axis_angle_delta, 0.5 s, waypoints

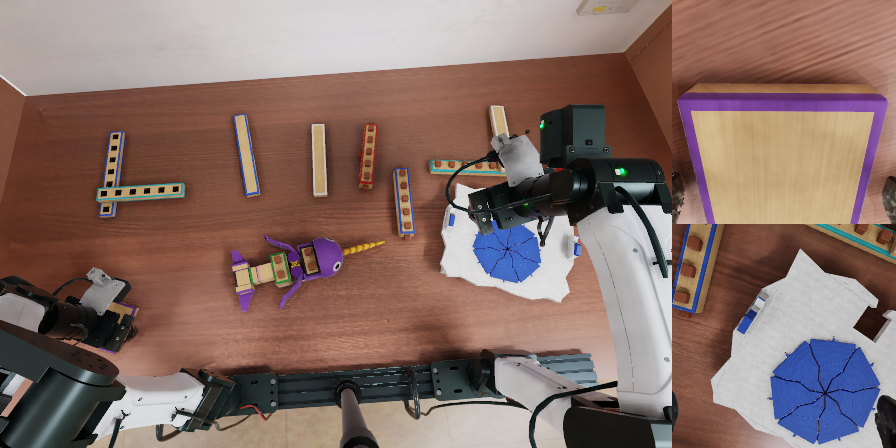R 286 -263 212, 30 2 -95, 25 -97 6, 96. L 147 490 15, 0 0 -100, -36 -93 0, 91. Camera 72 31 786, 32 -2 -95, -7 -100 0

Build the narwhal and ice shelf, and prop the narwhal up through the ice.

right position: 0.0 0.0 0.0; rotation: -0.74 -0.59 0.34 0.4; gripper: 9.7
left position: -0.1 0.1 -0.1; rotation: -0.13 0.04 0.99 0.5; gripper: 3.0
